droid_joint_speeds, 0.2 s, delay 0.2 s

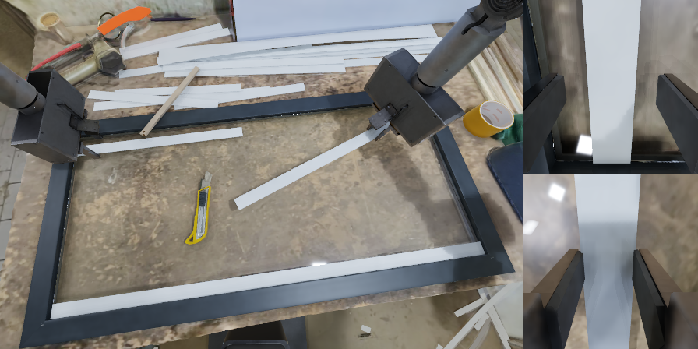R joints 151 -77 -119 -66 36 116 -95, 531 -278 67, 2 1 -100, 89 46 2, 23. L joints -121 -75 127 -94 -31 109 44, 516 374 34, 0 0 -100, -99 -12 0, 46. Camera 267 -10 525, 33 -1 -94, -1 -100 1

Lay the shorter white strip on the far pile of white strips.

[-0.04, 0.09, 0.29, 0.09, -0.28, -0.57, 0.00, 0.84, 0.02, 0.01, -0.01, -0.03, 0.01, 0.00, -0.03, 0.83]
